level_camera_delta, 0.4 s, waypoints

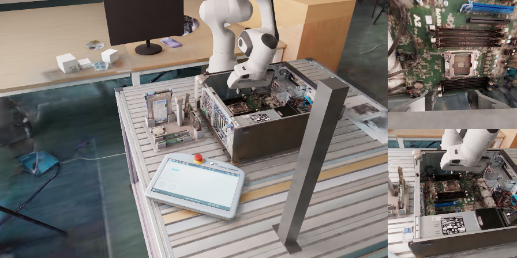R 233 711 1227, -20 94 28, -94 -10 -32, 48. Camera 812, 0 60 80, 100 0 0

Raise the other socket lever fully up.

R461531516493500508491
